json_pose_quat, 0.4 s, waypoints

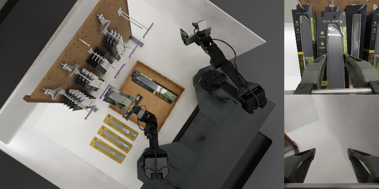R 288 -433 272, 75 -35 -56, -48 -87 -9, 68. L 368 91 315, 97 1 25, 0 -100 2, 38. Camera 251 54 1436, 3 -4 -100, -82 -57 0
{"right": {"position": [0.288, -0.433, 0.272], "rotation": [0.077, 0.850, -0.239, 0.462], "gripper": 0.068}, "left": {"position": [0.368, 0.091, 0.315], "rotation": [0.004, 0.613, 0.008, 0.790], "gripper": 0.038}}

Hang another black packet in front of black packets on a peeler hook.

{"right": {"rotation": [0.076, 0.850, -0.239, 0.463], "gripper": 0.069}, "left": {"position": [0.401, 0.098, 0.365], "rotation": [0.002, 0.537, -0.002, 0.843], "gripper": 0.000}}
